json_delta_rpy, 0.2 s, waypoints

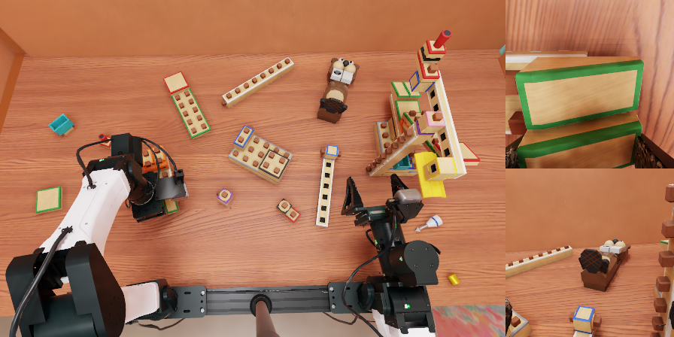R 242 -233 189, 100 8 -4, 8 -99 -10, 96. L 242 284 48, 0 -1 -100, -96 -27 0, 63. Camera 60 34 796, 34 -1 -94, -3 -100 0

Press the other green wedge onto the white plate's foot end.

{"right": {"position": {"x": 0.0, "y": 0.1, "z": 0.1}, "rotation": {"roll": 0.1, "pitch": 0.0, "yaw": 0.0}}, "left": {"position": {"x": -1.0, "y": -0.2, "z": -2.9}, "rotation": {"roll": -0.3, "pitch": 0.1, "yaw": 0.2}, "grip": 0.23}}
